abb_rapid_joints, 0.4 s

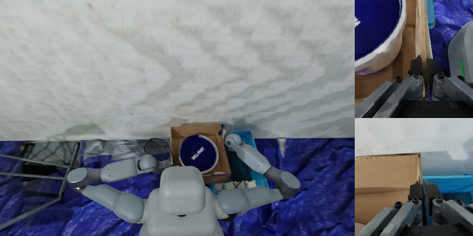R joints 2 14 -44 110 108 -30 40, 580 -355 445, 70 -1 -71, -2 -100 0, 6. L joints -21 -26 64 -139 -65 43 22, 228 -18 465, -5 -65 -76, -100 4 3, 6. Camera -111 18 1650, 56 -2 -83, -5 -100 -1
T_ROB_R: MoveAbsJ [2.3,14.2,-44.1,110.0,108.0,-29.6,40.4], vmax, fine, tool0;
T_ROB_R: g_MoveTo 6.2;
T_ROB_L: MoveAbsJ [-21.1,-26.1,64.3,-138.7,-64.7,43.2,22.4], vmax, fine, tool0;
T_ROB_L: g_MoveTo 5.8;

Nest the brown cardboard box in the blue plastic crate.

T_ROB_R: MoveAbsJ [2.2,9.4,-44.2,104.8,103.9,-31.7,29.8], vmax, fine, tool0;
T_ROB_R: g_MoveTo 0.0;
T_ROB_L: MoveAbsJ [-27.2,-40.5,69.3,-135.9,-78.2,42.7,6.4], vmax, fine, tool0;
T_ROB_L: g_MoveTo 0.0;
